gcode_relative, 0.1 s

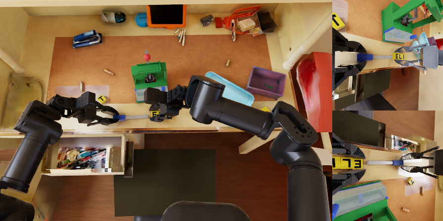R 468 103 21, -2 53 -85, 100 3 0, 30. L 458 257 21, 2 -72 -69, -100 -3 0, 20. Camera 150 58 974, 33 -1 -94, -2 -100 0

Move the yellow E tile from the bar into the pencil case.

T1 G91 G1 X-0.5 Y0.1 Z0.3 A0.0 B0.0 C0.0 S0.3
T2 G91 G1 X2.0 Y0.0 Z1.0 A0.1 B-0.2 C0.0 S0.0
